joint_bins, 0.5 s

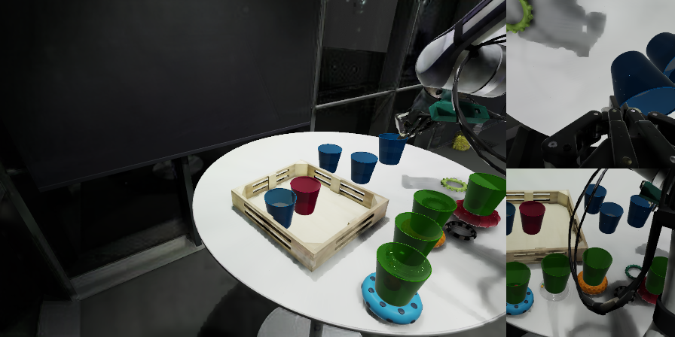R joints 5 31 -20 -111 33 160 -12, 684 -189 129, 37 -3 -93, 43 89 14, 5. Camera 286 563 448, 76 -42 -49, -51 -86 -4

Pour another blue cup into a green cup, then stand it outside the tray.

106 143 155 133 142 154 109 0
